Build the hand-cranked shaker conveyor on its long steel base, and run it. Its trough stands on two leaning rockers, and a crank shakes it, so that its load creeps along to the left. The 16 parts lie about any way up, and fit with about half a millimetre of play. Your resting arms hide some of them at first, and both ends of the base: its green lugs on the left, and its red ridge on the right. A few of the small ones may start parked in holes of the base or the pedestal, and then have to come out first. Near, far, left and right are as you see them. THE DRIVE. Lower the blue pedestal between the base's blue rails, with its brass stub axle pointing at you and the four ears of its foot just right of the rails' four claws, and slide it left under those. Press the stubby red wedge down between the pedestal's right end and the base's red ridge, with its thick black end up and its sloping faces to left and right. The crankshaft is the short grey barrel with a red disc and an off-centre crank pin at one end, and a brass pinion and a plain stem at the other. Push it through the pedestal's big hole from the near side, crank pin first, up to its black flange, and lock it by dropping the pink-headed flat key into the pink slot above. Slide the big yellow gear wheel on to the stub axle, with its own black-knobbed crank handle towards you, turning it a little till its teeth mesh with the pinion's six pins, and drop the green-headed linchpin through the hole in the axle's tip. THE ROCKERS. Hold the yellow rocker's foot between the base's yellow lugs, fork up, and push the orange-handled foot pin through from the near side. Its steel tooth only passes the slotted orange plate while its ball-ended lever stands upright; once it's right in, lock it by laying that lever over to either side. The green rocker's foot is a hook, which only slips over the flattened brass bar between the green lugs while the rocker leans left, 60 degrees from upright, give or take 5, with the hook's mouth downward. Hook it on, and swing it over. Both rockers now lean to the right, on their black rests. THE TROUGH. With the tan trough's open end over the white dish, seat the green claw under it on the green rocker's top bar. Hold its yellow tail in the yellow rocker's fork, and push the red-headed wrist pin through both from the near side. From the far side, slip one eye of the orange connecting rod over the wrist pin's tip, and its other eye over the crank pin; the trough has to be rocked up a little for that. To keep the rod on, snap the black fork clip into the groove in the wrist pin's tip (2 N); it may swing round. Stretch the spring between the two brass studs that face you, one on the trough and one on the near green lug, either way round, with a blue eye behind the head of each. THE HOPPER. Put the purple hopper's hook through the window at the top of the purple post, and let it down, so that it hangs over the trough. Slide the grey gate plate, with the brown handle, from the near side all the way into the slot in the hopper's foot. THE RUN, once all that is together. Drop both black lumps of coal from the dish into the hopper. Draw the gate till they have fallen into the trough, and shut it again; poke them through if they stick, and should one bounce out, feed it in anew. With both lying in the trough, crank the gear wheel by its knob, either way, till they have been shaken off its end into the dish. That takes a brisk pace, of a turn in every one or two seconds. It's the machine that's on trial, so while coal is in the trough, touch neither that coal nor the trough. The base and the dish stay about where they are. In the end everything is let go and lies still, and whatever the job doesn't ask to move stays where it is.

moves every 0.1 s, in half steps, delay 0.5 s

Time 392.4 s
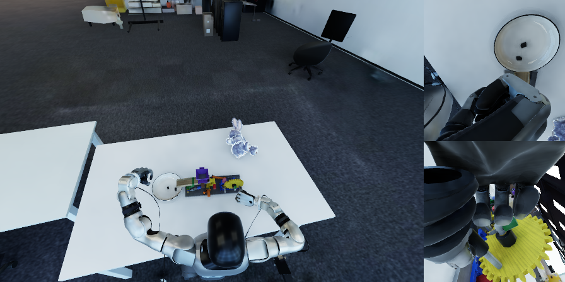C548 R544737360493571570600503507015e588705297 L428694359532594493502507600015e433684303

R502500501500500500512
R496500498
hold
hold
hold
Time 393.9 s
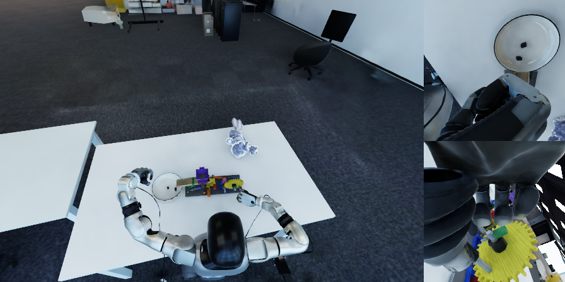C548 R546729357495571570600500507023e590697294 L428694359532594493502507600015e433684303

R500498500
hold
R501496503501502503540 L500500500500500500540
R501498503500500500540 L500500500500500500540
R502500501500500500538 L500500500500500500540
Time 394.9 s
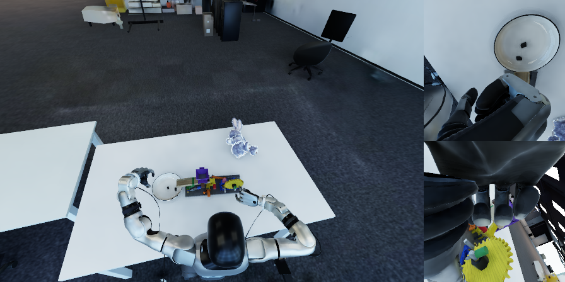C548 R545720354493570571600502507069e590688291 L428694359532594493502507600062e433684303

hold
hold
hold
hold
hold
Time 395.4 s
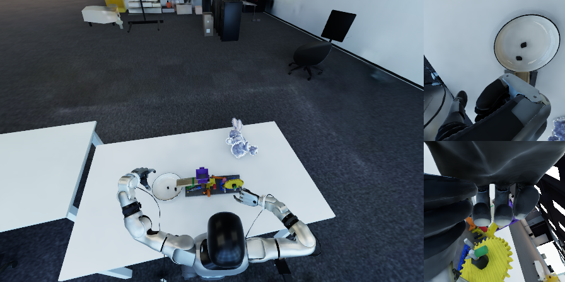C548 R545721354494571570600501507078e590688291 L428694359532594493502507600078e433684303

hold
hold
hold
hold
hold
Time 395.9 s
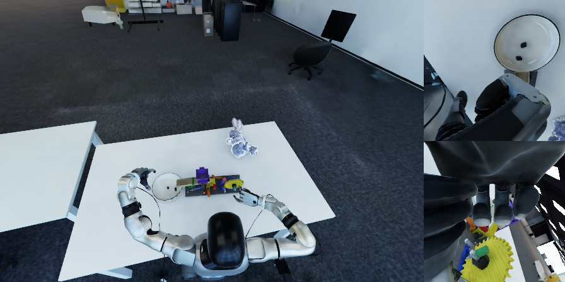C548 R545721354494571570600502507078e590688291 L428694359532594493502507600078e433684303

hold
hold
hold
hold
hold
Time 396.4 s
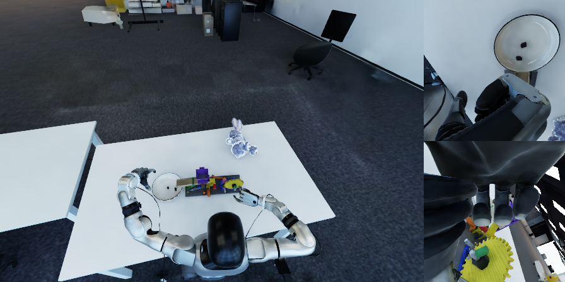C548 R545721354494571570600502507078e590688291 L428694359532594493502507600078e433684303

done
